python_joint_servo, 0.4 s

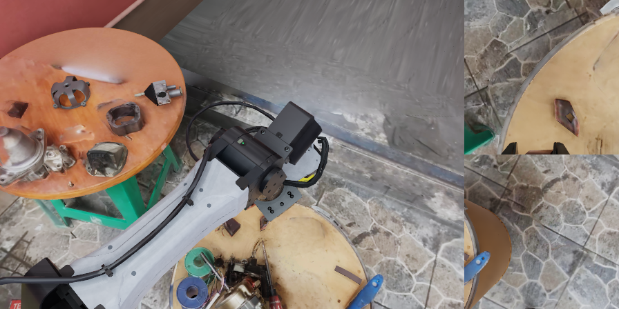R joints -14 77 97 -84 -6 -12, 274 -360 292, 45 0 -90, -1 -100 0, 98. L joints -44 134 131 -64 -6 14, 406 -56 129, 36 -19 -91, -80 -57 -19, 17. Camera 100 18 705, 55 -1 -83, -2 -100 0
right.servo_j([-0.239, 1.347, 1.689, -1.460, -0.103, -0.209])
right.gripper.move(0.098)
left.servo_j([-0.769, 2.333, 2.282, -1.109, -0.110, 0.239])
left.gripper.move(0.017)

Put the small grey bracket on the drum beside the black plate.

left.servo_j([-0.860, 2.423, 2.360, -1.016, -0.159, 0.136])
left.gripper.move(0.000)
